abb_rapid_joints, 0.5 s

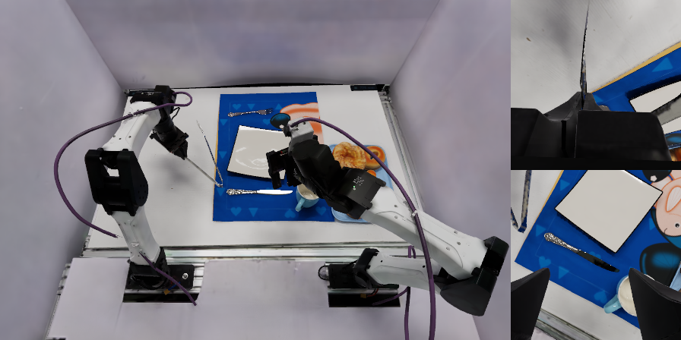R joints 51 67 64 -32 19 18, 249 -68 258, 73 40 -55, 44 -90 -7, 85. L joints -4 115 100 -72 -3 -52, 377 263 116, 6 5 -100, 75 -66 1, 4. Camera -110 -1 898, 48 2 -88, 0 -100 -2
T_ROB_R: MoveAbsJ [50.9,66.8,64.1,-32.3,18.6,17.8], vmax, fine, tool0;
T_ROB_R: g_MoveTo 84.6;
T_ROB_L: MoveAbsJ [-3.5,114.7,100.1,-71.9,-3.3,-52.0], vmax, fine, tool0;
T_ROB_L: g_MoveTo 4.3;

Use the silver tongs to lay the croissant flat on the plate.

T_ROB_R: MoveAbsJ [60.6,91.9,65.3,-7.1,21.9,13.8], vmax, fine, tool0;
T_ROB_L: MoveAbsJ [-14.8,121.9,115.7,-82.3,-4.2,-58.7], vmax, fine, tool0;
T_ROB_L: g_MoveTo 0.0;
